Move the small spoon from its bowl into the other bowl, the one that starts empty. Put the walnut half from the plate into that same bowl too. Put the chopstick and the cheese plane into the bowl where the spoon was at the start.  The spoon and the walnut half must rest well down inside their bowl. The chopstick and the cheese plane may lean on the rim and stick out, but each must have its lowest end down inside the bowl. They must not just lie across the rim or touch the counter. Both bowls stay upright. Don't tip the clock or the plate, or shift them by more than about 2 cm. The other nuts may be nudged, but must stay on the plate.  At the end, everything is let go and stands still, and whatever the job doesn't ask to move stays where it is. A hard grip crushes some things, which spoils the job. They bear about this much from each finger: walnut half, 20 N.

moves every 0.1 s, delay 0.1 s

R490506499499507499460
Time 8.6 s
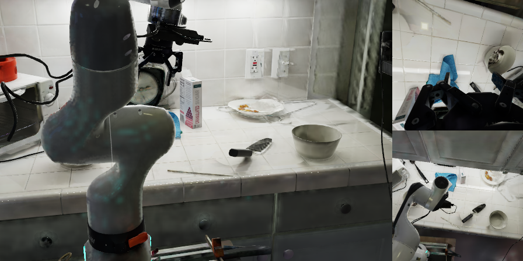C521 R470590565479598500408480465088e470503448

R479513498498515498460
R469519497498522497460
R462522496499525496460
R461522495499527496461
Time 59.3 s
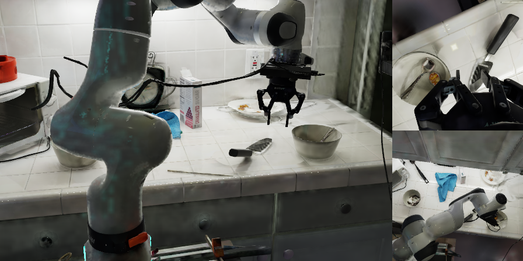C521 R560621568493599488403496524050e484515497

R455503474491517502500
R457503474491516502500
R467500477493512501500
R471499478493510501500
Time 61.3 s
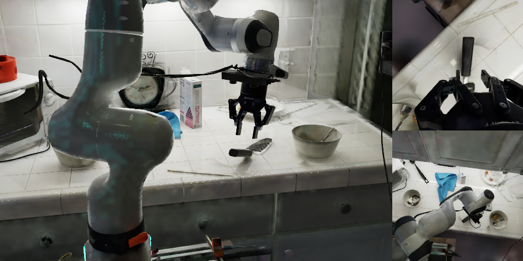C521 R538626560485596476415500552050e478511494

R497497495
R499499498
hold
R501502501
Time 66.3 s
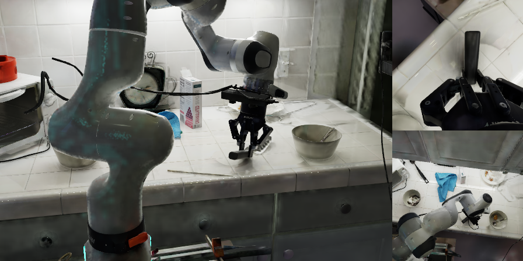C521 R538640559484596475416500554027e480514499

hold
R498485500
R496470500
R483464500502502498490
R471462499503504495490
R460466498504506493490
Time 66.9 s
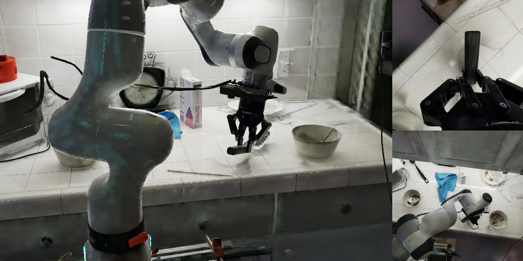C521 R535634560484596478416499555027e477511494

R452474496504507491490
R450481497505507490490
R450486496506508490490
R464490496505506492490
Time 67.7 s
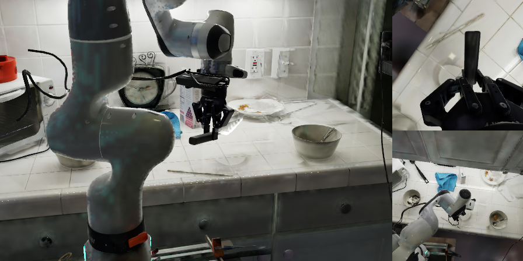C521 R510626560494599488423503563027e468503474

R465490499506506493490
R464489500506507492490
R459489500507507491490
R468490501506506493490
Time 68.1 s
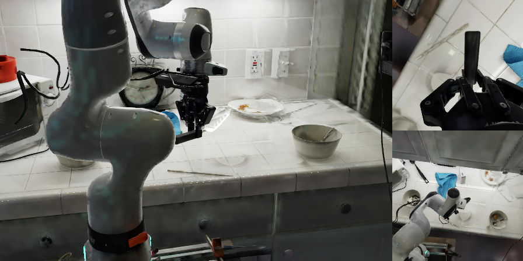C521 R498624560501600493427505568027e465502465

R466490501506506493490
R465489501506507493490
R459489502507507492490
R467490502506506494490
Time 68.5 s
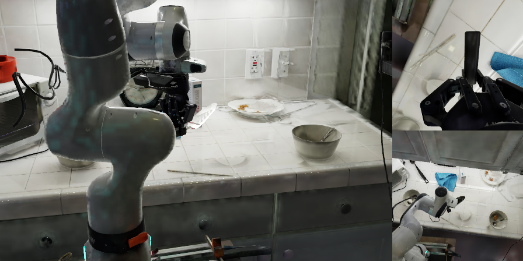C521 R486622560507600498431506572027e462502457

R466490501506506494490
R465489502507507493490
R460489503507507492490
R467490503506506494490
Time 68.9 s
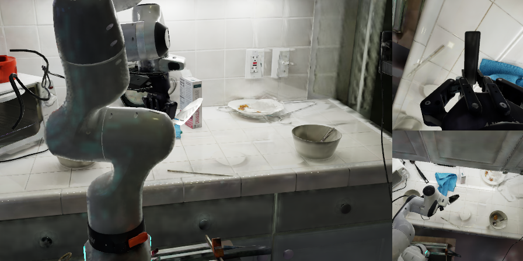C521 R475620560513599503436506576027e459502452

R465490503506506494490
R464489504507506494490
R459488504508507493490
R467490504506505494490
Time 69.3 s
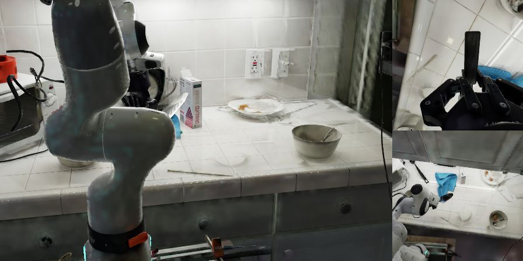C521 R465618560518598506439506579027e457502448

R465490504506506494490
R463489504506506494490
R457488504507507493490
R466489504505506494490
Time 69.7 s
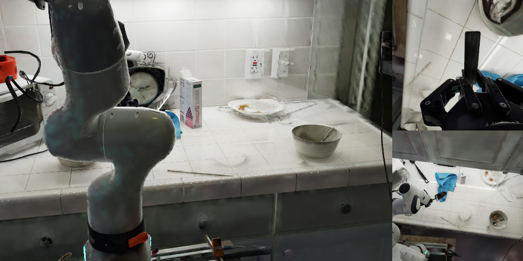C521 R454617560524596511444505583027e454503446

R464487505505506494490
R463485505505507493490
R459484506505507493490
R464486506504506494490
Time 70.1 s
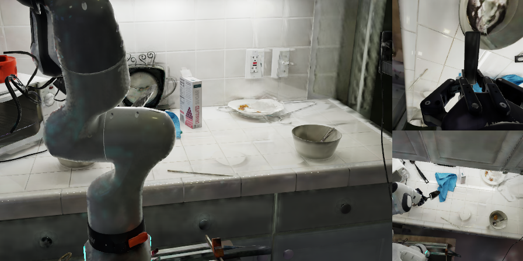C521 R444615560530594515448503585027e452503445

R467487507504506495490
R471489507503506496490
R473491508502505496490
R475492508501504497490
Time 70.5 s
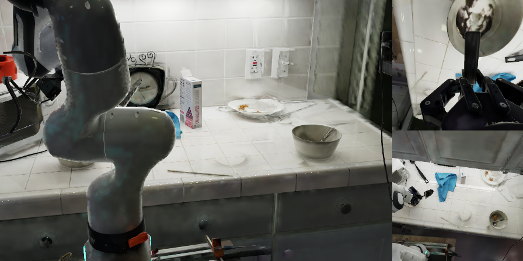C521 R435613560536591519452501588027e450503445

R477493508500504497490
R480494508500504498490
R482494508500503498490
R483494508500503498490
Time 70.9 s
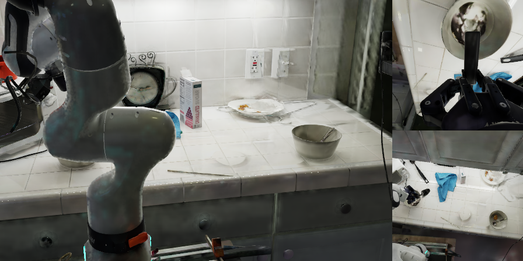C521 R430612560539590520454500589027e449503446

R484494507500503498490
R484494507500503498490
R486495507500503498490
R489495507
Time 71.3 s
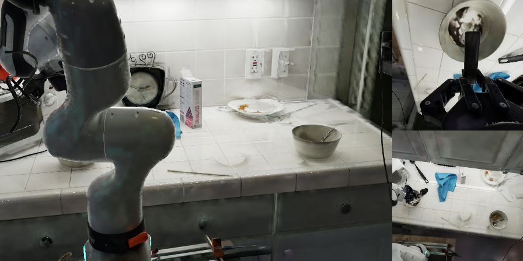C521 R427611560540589521456499590027e448503447

R491495507
R493495507
R494495507
R494496507
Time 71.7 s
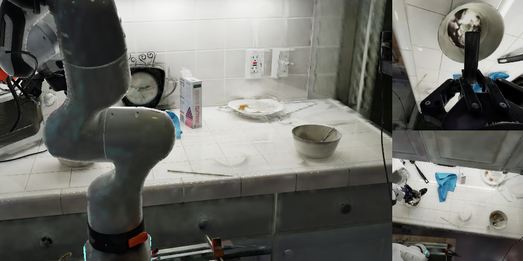C521 R427611560541589521456499590027e448503448

R493497506
R494499504
R496500502
hold
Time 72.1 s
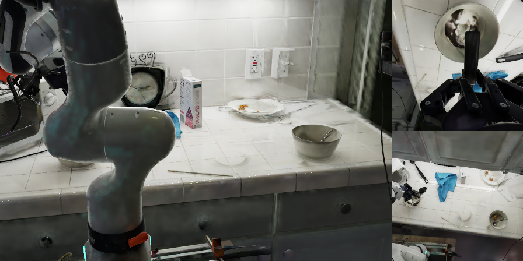C521 R425610562542589520457500590027e448503451

hold
R502499499
R502499499
R502499499
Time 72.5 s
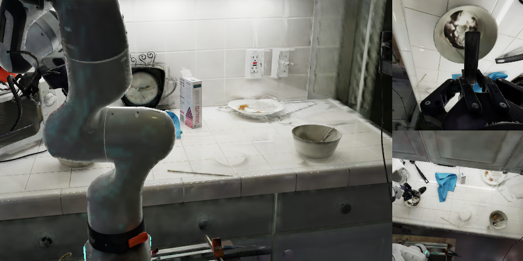C521 R424611562542589519458501591027e448502452

R502499499
R502499498
R502499498
R502499498
R502499498
R502499498
R502499498
R502499499
hold
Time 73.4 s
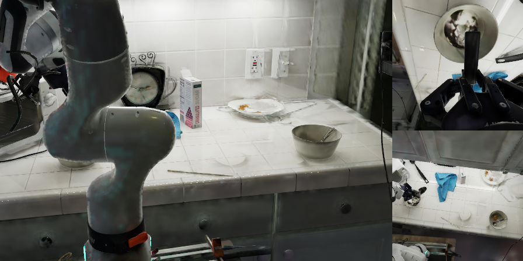C521 R425610562542589519458501591027e449503452

hold
hold
hold
hold
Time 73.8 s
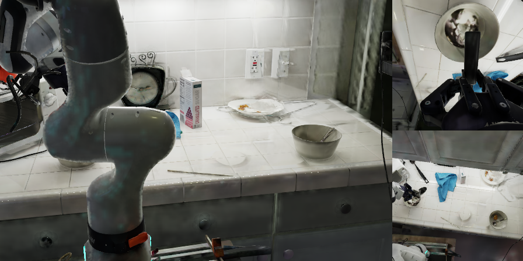C521 R425610562542589519458500591027e449503451

hold
R497514500
R495526499
R493536499
R491540500
R490538501
R491528503
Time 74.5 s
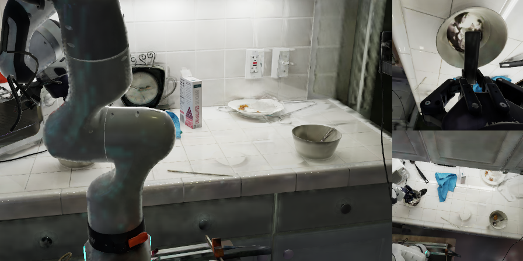C521 R425617560542589519456501590027e448502454

R492524504
R492520505
R493519505
R493518505
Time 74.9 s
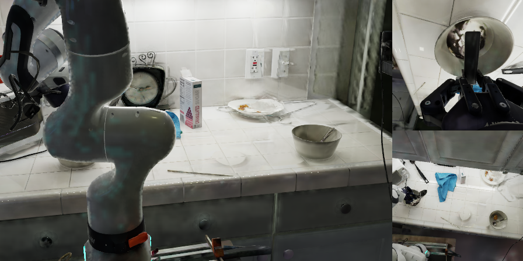C521 R424623559542589519456502590027e448502459

R494517505
R494517505
R494517504
R493516504
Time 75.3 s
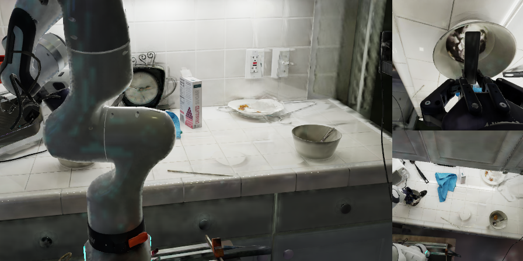C521 R424626559543588519456502590027e448502461

R494513504
R494510504
R495508505501501502515
R495507505501501502515
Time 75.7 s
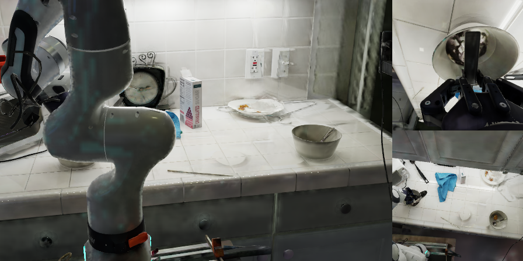C521 R423628559542589519456502590027e448502463

R495507505501501502515
R496507504500501501508
R497505502
R497503502
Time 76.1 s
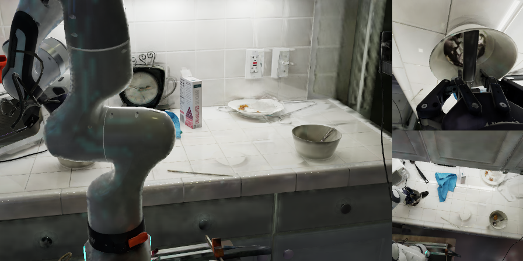C521 R423629560542589519457501590042e448502464

R497500502
R498499502
R499498501
hold
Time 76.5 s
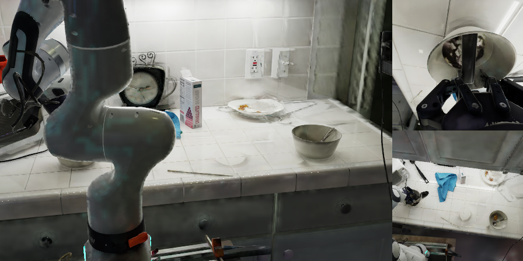C521 R422630560541589519457501590042e448502466

hold
hold
hold
hold
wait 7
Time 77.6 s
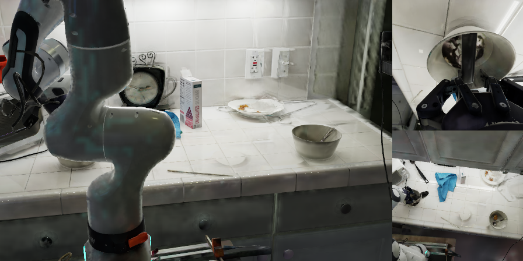C521 R422630560541589519457501590042e448502465

hold
R495486498
R490473495
R490457490500501502494
R493444484500502503494
R511453481501505505495
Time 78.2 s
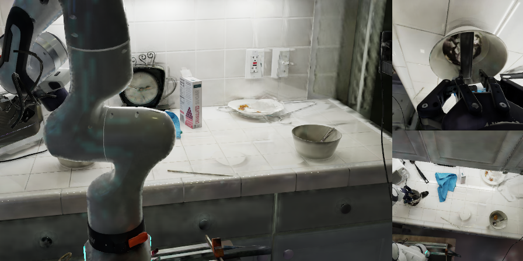C521 R420622559542589517459502591036e448502460

R529467481501508508500
R542482481500510509500
R549494480499511510500
R550498479499511511500
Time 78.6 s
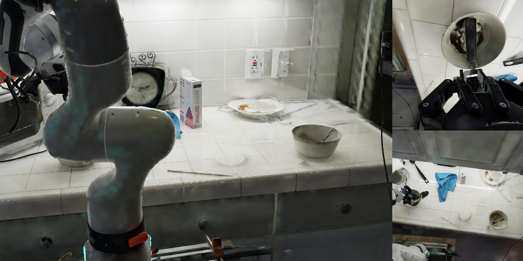C521 R427614556538591514466500594036e449503448

R547500480500510511500
R546501481501510512500
R545502482501510512500
R544504483502510512500
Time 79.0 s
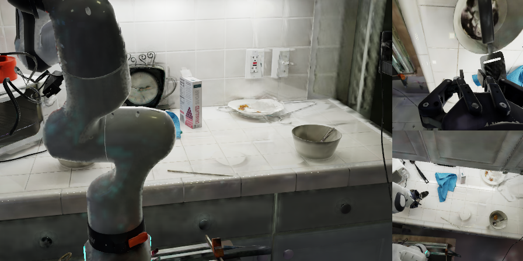C521 R442613551532594507478500598036e452504440

R544508485502510512500
R544512486502510512500
R544515487503510511500
R543518487503510511500
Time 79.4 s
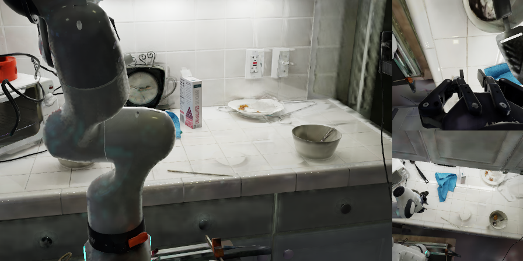C521 R455615546524597502490500599036e454506435

R542521488503510511500
R540523488503509511500
R540524489503509511500
R539524489503510511500
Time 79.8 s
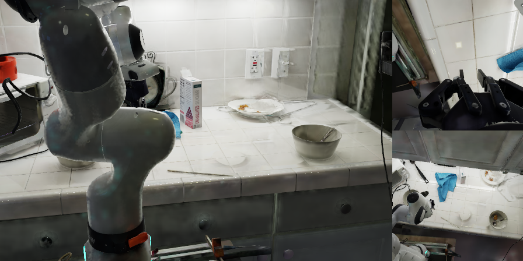C521 R469621542517599500500500600036e454506433

R537523490502510510500
R527519494502507508500
R522517497502506508500
R519516498502505507500
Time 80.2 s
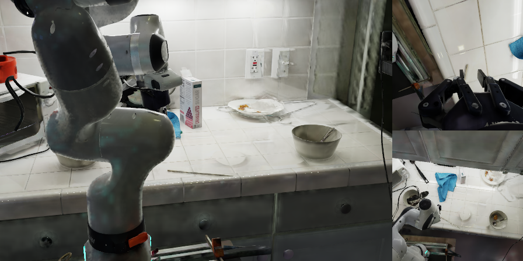C521 R479625539510600498509501600036e455506434

R518516499502505507500
R517515499502505506500
R514514500502504505500
R511512500503503504500
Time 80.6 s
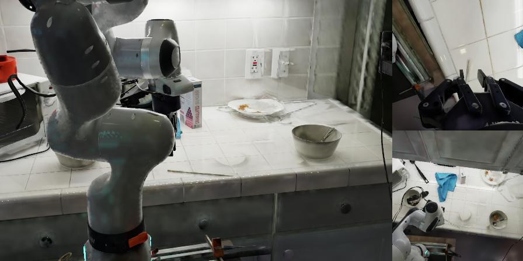C521 R485628537505600498514502599036e456505437

R510511501503503504500
R509510501503503504500
R509510500502503504500
R509510500502503504500
